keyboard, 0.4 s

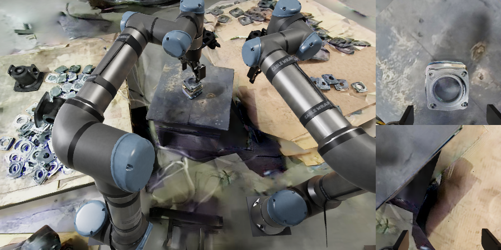R 301 704 631, 0 100 0, 79 0 61, 87. L 13 696 633, 0 100 0, 61 0 -79, 87. Camera 1011, 0 87 49, 100 0 0

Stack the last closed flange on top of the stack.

L> a9 r17 s7
